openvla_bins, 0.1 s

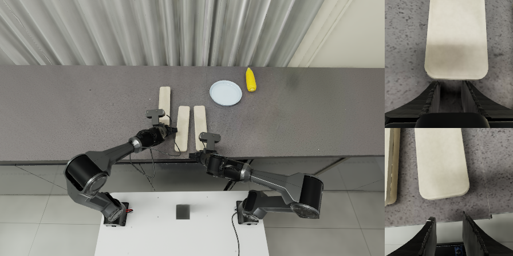R 50 114 839, -12 -1 99, 98 14 12, 21. L -136 8 936, 1 -10 100, 100 -7 -2, 20. Camera 826, 2 -51 -86

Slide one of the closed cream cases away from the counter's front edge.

128 128 127 128 128 128 52 128 129 128 127 128 129 51
